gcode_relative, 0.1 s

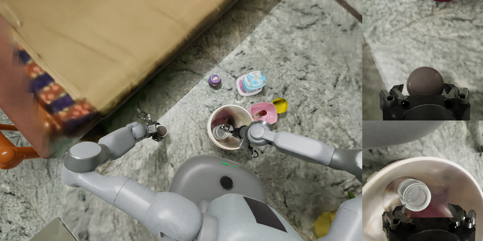R 363 73 218, 2 28 -96, 14 95 28, 87. L 243 440 110, 19 -28 -94, -83 -56 0, 81. Camera 213 280 1305, 11 5 -99, 33 -94 -1

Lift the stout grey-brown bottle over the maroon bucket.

T1 G91 G1 X4.1 Y-5.7 Z11.4 A3.9 B-0.6 C0.3 S83.5
T2 G91 G1 X0.2 Y0.5 Z0.2 A0.0 B0.0 C0.0 S39.0
